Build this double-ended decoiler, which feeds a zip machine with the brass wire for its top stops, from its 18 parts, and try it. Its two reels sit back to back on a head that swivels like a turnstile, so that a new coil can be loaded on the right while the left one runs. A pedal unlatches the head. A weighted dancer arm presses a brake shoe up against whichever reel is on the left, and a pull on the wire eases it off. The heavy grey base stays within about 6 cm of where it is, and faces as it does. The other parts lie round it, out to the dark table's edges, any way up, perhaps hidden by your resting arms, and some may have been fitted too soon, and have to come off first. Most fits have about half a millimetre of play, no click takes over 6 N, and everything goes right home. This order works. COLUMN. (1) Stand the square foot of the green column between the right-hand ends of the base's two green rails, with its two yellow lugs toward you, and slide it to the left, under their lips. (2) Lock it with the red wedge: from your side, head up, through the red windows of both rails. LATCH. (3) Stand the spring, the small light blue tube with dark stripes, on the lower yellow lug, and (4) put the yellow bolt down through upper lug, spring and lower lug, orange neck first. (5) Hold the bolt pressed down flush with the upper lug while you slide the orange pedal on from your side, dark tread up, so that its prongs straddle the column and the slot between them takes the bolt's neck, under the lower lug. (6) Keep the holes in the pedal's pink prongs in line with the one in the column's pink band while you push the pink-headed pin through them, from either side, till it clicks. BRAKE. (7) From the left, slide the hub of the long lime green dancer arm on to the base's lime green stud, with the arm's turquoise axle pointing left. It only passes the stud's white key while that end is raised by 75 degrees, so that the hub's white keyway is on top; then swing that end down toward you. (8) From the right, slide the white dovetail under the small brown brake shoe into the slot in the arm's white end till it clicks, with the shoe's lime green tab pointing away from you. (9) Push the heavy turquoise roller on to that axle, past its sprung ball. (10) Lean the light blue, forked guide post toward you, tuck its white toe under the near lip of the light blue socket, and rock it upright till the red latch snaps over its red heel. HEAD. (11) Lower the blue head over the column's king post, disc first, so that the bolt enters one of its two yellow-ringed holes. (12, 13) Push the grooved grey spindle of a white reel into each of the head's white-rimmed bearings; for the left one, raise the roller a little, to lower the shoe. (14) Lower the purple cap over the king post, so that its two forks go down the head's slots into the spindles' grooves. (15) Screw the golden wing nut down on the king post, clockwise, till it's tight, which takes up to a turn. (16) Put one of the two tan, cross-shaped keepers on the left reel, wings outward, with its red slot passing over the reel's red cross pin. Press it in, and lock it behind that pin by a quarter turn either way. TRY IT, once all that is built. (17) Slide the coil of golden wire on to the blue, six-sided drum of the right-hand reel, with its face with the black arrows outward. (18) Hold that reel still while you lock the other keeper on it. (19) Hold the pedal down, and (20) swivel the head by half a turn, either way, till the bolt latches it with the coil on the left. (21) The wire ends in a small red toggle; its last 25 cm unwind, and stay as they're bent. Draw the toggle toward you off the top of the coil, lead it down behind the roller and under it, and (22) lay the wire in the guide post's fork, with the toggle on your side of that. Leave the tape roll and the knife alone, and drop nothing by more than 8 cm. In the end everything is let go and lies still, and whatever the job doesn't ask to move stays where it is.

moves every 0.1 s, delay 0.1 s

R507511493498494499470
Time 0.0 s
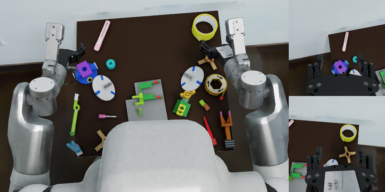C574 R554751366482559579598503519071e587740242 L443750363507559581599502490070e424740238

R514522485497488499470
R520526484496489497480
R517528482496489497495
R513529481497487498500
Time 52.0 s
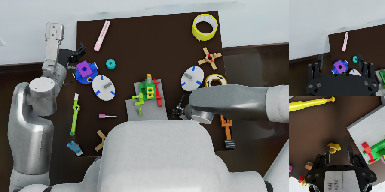C574 R531810318480597510413477544036e606697298 L443750363507559581599502490070e424740238

R495503489500518508500
R494503488499518509500
R495503489499518508500e508507486
R495503488499517508500e507507486
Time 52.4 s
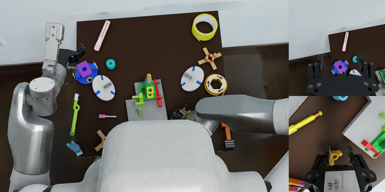C574 R528811315472594517432468565036e610701291 L443750363507559581599502490070e424740238

R495502488498516509500
R496503488498517510500
R496503489498517510500
R496503487497517510500
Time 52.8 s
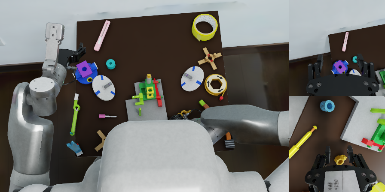C574 R526811312464591522452461578036e613704286 L443750363507559581599502490070e424740238

R496503489497517510500
R496503488496516510500
R496503488496516510500
R496503489496516511500
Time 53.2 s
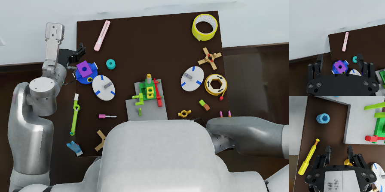C574 R524812308457586528479460589036e616708278 L443750363507559581599502490070e424740238

R496503488495515511500
R498504489495515511500
R497504489495515512500
R497504489495515512500
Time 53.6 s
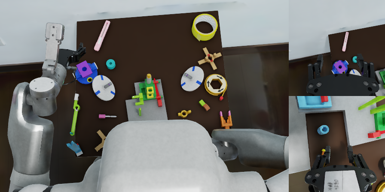C574 R522812304449579533506465593036e617710271 L443750363507559581599502490070e424740238

R497504489494514511500
R497504489494514512500
R497504490494514512500
R498505488493513512500
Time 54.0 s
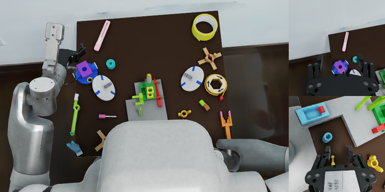C574 R520812301443572539531476592036e617713266 L443750363507559581599502490070e424740238

R498503493496508507500
R499503494497506506500
R497501495496508509500
R499504493496508508500
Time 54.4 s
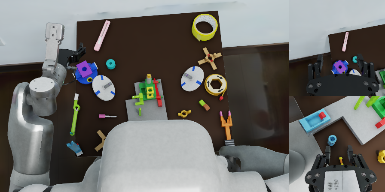C574 R518813298438567542546487588036e617715262 L443750363507559581599502490070e424740238

R498503493496508508500
R497503492495508509500
R498503493495508509500
R499503495497504504500
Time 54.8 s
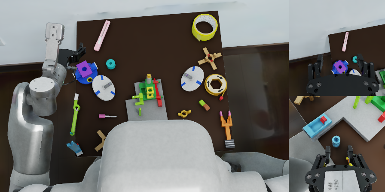C574 R517813296435561545557500582036e616716260 L443750363507559581599502490070e424740238

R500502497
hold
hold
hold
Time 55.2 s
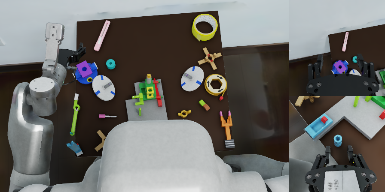C574 R517814295435561545558502581036e616718259 L443750363507559581599502490070e424740238

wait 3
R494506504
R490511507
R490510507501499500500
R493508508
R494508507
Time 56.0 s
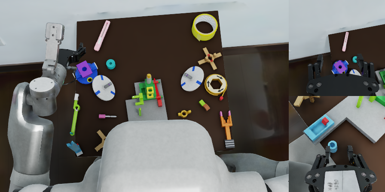C574 R513817297434561545557502582036e612721260 L443750363507559581599502490070e424740238

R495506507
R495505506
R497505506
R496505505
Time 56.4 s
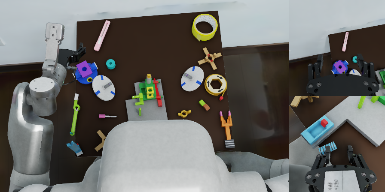C574 R511820298434561545557502582036e610723261 L443750363507559581599502490070e424740238

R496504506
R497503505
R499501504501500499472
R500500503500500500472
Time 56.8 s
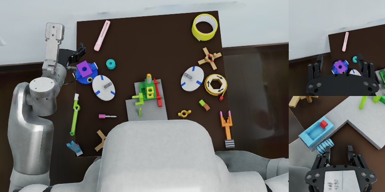C574 R510821299434561545557502582031e609724261 L443750363507559581599502490070e424740238

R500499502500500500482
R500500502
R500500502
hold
